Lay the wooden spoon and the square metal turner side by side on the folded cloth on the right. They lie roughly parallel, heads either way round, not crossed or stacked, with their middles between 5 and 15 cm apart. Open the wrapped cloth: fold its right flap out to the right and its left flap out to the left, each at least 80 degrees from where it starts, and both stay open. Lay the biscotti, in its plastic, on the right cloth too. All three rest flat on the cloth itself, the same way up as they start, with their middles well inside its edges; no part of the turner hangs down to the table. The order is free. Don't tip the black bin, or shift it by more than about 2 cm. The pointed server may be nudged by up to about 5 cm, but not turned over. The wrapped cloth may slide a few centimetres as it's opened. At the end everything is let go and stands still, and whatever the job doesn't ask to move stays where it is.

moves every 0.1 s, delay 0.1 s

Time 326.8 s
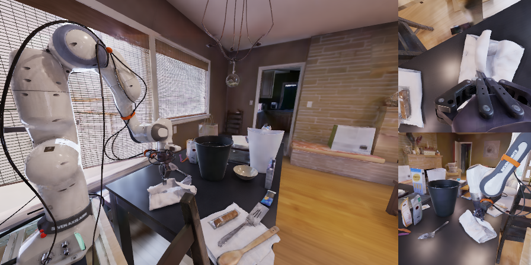C512 R455612413498598481446515582003e402464362

R504496471533499516497
R504500473533499515497
R503503474533498515497
R503507477533498515497
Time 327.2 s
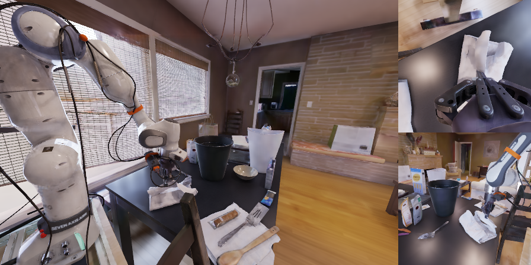C512 R458610405483597516448478582003e398462353

R501509481533498516497
R500511486532497517497
R501514490530496517497
R502514495525496514497
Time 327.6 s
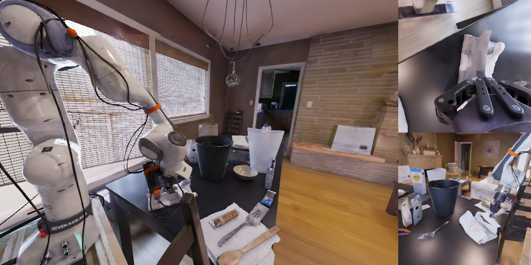C512 R459611397472584546454446570003e405463351

R504514499520496511497
R504511504513496507497
R504507508508496504497
R505501511506497502497
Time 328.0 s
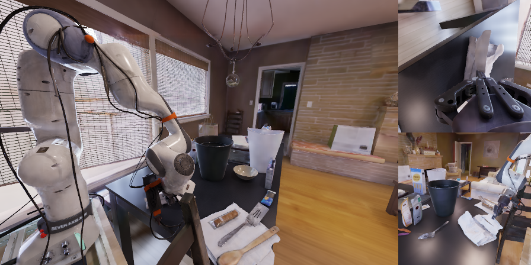C512 R458615394464575556458433562003e414466355

R506497511505498501497
R506497511505498501497
R506497511505498501497
R506497509504499500497
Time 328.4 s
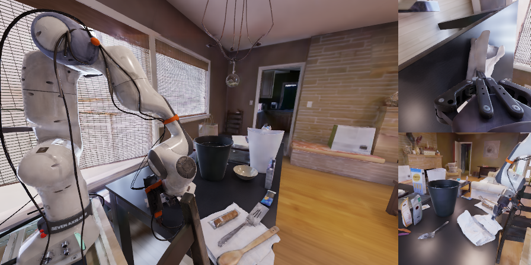C512 R458615396463573558458432560003e417467356

R505498506
R502498503
R501498501
hold
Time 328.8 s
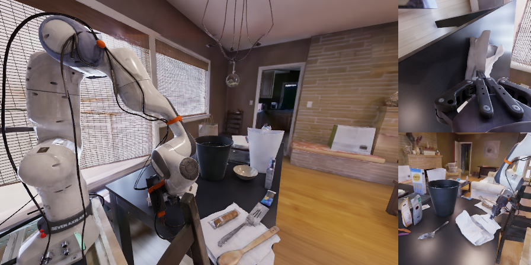C512 R460615397463572559458430558003e418468357

hold
hold
hold
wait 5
R499499500500500500524
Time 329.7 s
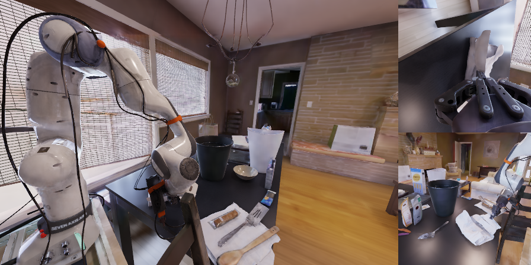C512 R460615397463572559458430558003e418468357

R499499500500500500524
R499499500500500500523
R498499500500500500514
R498499500500500500505
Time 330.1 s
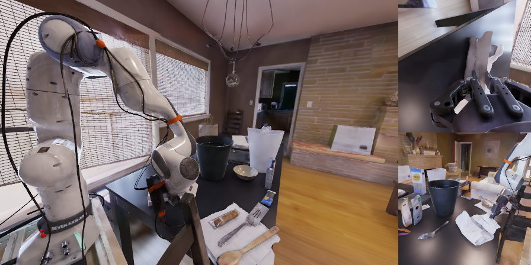C512 R460614397463572559458430558027e418467357

R498500499
R498500499
R497501499
R498500499
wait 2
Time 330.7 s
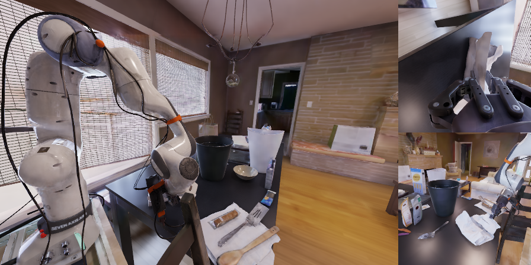C512 R460614397463572559458430558027e418467357

hold
R504492493
R509484486
R515472485500499498500
R521463487501498496500
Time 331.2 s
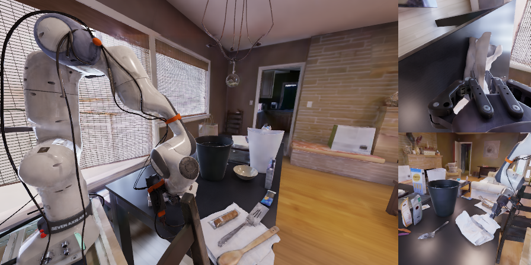C512 R461612395464572559457431558027e415466355

R528457509503496487516
R532455530505494480516
R528469545504495481515
R525486553503496484506
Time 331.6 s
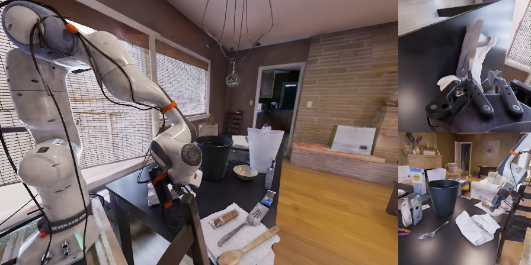C512 R469599400472573562445435552043e408464351

R520505558501498488500
R519519558500498490500
R520526554499499492500
R521529550498499494500
